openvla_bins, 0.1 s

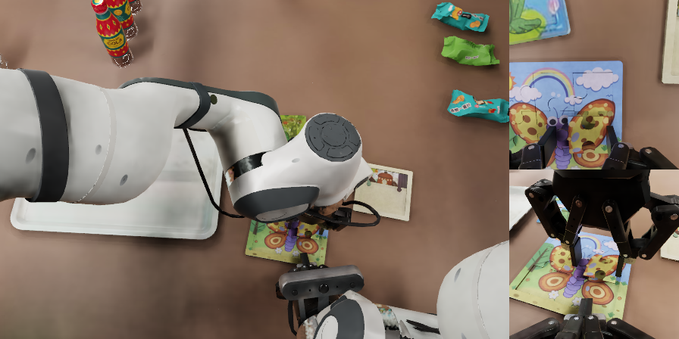R 93 170 847, -8 -42 90, 99 -10 4, 0. L 97 106 874, 1 42 91, 98 17 -9, 56. Camera 861, -1 -42 -91

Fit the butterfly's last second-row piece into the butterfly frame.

128 128 128 128 128 128 0 129 128 129 128 128 128 45
